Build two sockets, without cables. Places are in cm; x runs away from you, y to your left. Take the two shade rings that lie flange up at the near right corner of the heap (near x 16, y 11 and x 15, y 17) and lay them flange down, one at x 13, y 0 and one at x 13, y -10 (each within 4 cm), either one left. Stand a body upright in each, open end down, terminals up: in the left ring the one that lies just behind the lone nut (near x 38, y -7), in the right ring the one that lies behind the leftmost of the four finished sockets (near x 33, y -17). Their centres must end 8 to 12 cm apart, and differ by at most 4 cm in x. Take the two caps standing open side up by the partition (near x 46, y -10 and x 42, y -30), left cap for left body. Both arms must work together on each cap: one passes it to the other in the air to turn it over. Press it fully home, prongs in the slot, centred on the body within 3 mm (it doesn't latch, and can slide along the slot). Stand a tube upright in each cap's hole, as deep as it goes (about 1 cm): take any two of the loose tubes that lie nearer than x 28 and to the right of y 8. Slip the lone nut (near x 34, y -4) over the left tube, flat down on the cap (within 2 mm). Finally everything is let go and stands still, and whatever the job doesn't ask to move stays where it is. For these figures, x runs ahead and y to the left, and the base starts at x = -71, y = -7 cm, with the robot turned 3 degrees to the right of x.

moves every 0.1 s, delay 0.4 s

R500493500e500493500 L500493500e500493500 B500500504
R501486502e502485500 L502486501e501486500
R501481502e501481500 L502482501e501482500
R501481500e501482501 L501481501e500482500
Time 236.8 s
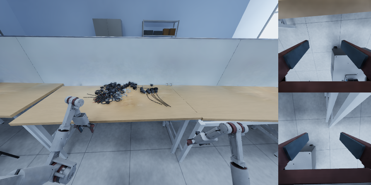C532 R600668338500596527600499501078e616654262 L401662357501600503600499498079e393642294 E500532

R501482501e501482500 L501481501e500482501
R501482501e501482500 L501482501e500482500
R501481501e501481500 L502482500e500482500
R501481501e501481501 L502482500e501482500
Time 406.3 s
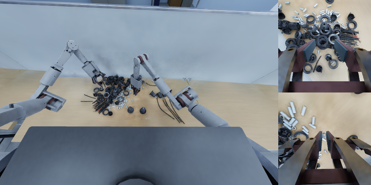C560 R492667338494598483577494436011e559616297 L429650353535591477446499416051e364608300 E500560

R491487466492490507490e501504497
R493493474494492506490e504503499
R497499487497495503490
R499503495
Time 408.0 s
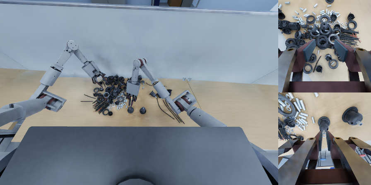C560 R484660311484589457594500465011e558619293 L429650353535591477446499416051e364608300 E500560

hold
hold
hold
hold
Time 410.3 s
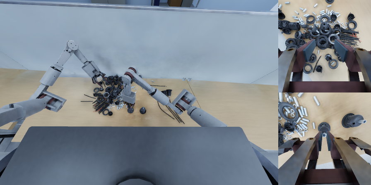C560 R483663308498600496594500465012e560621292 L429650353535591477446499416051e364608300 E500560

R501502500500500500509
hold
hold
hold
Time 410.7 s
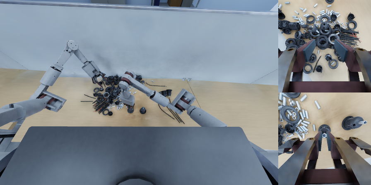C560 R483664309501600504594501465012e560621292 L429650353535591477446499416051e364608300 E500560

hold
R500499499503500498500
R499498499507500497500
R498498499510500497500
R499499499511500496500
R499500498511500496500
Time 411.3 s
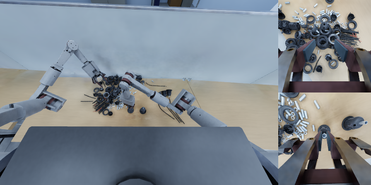C560 R483665309502600504594500465012e560621292 L429650353535591477446499416051e364608300 E500560

R499500499511500496500e489506486
R500501499508499497500e491508484
R498502496504499498500
R499502499
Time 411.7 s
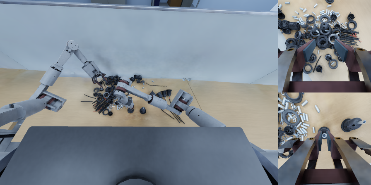C560 R483665308507598518594500465012e557621291 L429650353535591477446499416051e364608300 E500560

hold
Re499505492
Re499505492
hold
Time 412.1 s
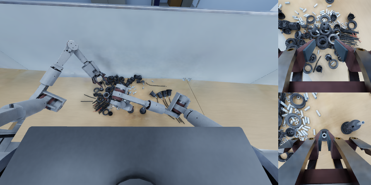C560 R483665309511595529594500465012e554622287 L429650353535591477446499416051e364608300 E500560

hold
hold
hold
hold
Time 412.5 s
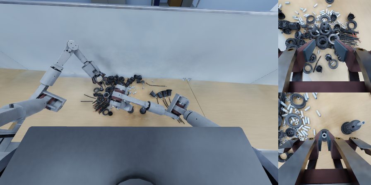C560 R483665309511595529594500465012e554623286 L429650353535591477446499416051e364608300 E500560

hold
hold
hold
R500500500500500500517
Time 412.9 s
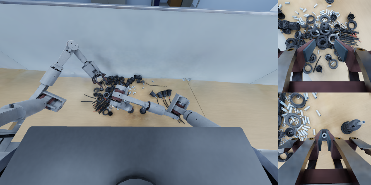C560 R483665308511595529594500465012e554623286 L429650353535591477446499416051e364608300 E500560

R500500500500500500517
R500499500500500500512
hold
hold
hold
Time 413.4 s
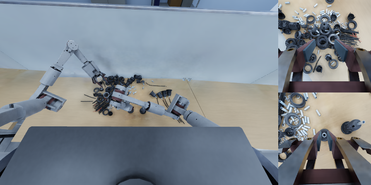C560 R483666308511595529594500465021e554623286 L429650353535591477446499416051e364608300 E500560

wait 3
R500496500497500502500
R501491501494500503500
R502490502486501505500
R501491502479501508500
R502494503476501509500
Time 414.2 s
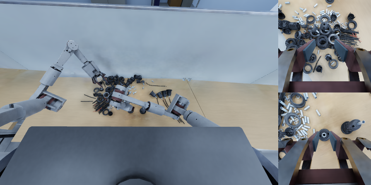C560 R483665308510595528594500465028e554623286 L429650353535591477446499416051e364608300 E500560

R503496503475501509500
R502497503482501507500
R501497503489501504500
R501499501495500502500
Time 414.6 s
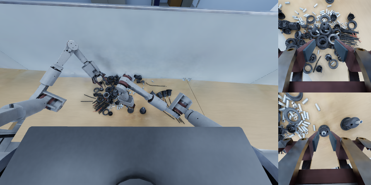C560 R483662308502600505594500466028e556623287 L429650353535591477446499416051e364608300 E500560

Re505498505
Re504498505
hold
hold
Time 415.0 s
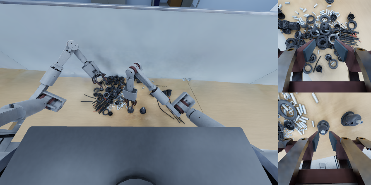C560 R484661309493598481594500465028e558622289 L429650353535591477446499416051e364608300 E500560

hold
R501490500500500500523
R501480500500500500523
R507473503500500500515
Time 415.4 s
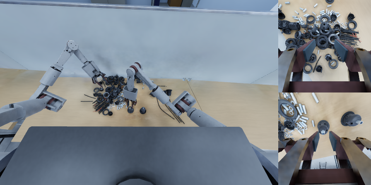C560 R484661309493598481594500465028e559622291 L429650353535591477446499416051e364608300 E500560

R513469505
R521470508
R528471510
R528475510e518492516
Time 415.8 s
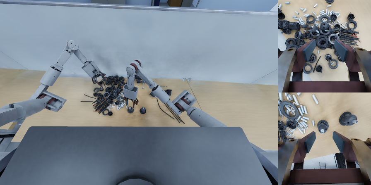C560 R485656309493598481594500466048e558620292 L429650353535591477446499416051e364608300 E500560

R526477510e517492514
R520484508
R512490505
R506495502
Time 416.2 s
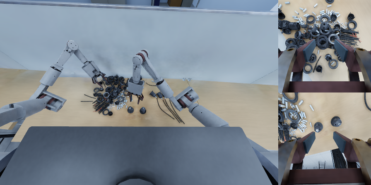C560 R494643312493598480594500466049e561617297 L429650353535591477446499416051e364608300 E500560

R501498501
hold
hold
hold
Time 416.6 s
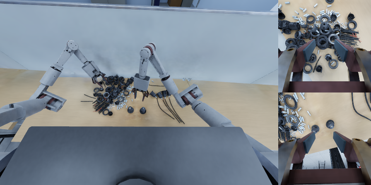C560 R501638314493598481594500465049e565615301 L429650353535591477446499416051e364608300 E500560

hold
hold
hold
hold
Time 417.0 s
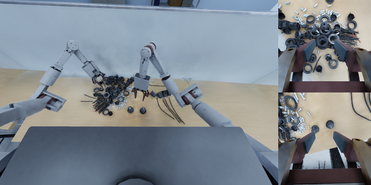C560 R502637314493598481594500465049e566615301 L429650353535591477446499416051e364608300 E500560

hold
hold
hold
hold
